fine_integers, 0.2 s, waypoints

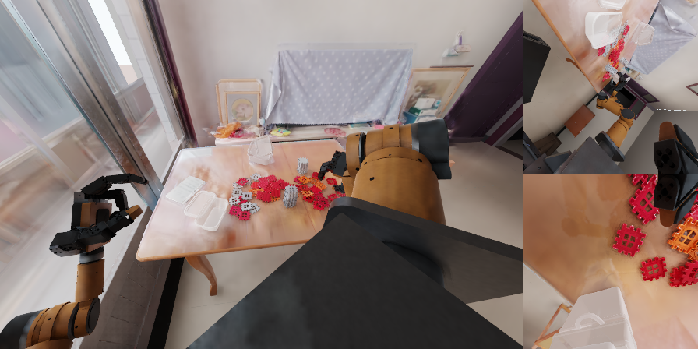R 366 -724 58, 12 -12 -99, -95 27 -15, 69, tips -95 -71 151, -118 -143 155, -93 -161 152, -38 -91 42, -19 -109 35. L 523 40 328, -39 -92 2, 92 -39 10, 69, tips -93 70 152, -117 143 154, -92 160 151, -37 91 42, -18 109 35. Base. Head -38 42. Camera 79 -39 685, 59 -46 -66, -61 -79 0
36568,-72370,5833,-18625,24823,-2616,6946,-9502,-7113,15147,-11778,-14256,15451,-9317,-16088,15166,-3758,-9052,4196,-1883,-10896,3499,52296,4011,32836,15034,8964,-14414,6906,-9344,7034,15207,-11730,14291,15400,-9193,16012,15111,-3735,9080,4159,-1838,10910,3499,0,0,0,-6622,7330

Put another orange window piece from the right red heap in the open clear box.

35757,-71938,5392,-18651,24864,-2070,6825,-9414,-7042,15201,-11763,-14236,15445,-9294,-16058,15164,-3768,-9072,4212,-1879,-10904,3529,52291,4006,32835,15031,8967,-14417,6802,-9333,7039,15202,-11760,14324,15396,-9200,16018,15104,-3734,9088,4182,-1837,10917,3516,0,0,0,-6615,7331
